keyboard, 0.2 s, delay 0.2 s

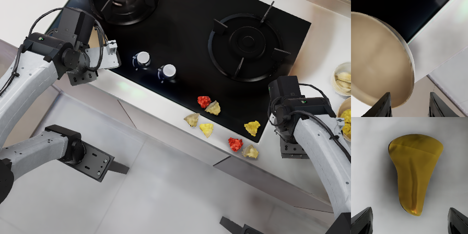R 328 734 123, 49 87 -4, -9 0 -100, 71. L -247 711 323, -10 94 33, 26 35 -90, 37. Camera 813, 0 97 24, 100 0 0

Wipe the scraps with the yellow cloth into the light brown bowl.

R> f1 x1
